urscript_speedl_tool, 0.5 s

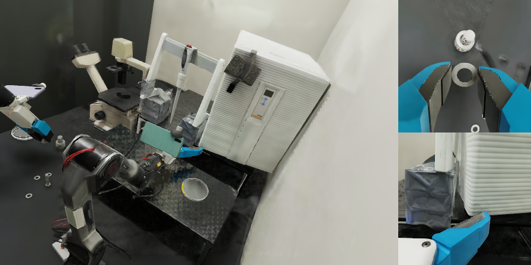R 97 569 786, 44 6 89, 90 -1 -44, 157. L -456 684 744, 25 87 42, 97 -22 -14, 31. Camera 782, 15 54 83, 96 -27 0

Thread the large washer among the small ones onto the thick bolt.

speedl(in_tool([0.000, 0.000, 0.000, 0.00, 0.00, 0.00]), a=5) # right
rq_move(0) # right
speedl(in_tool([0.009, -0.016, 0.016, -0.01, 0.01, -0.03]), a=5) # left
rq_move(223) # left
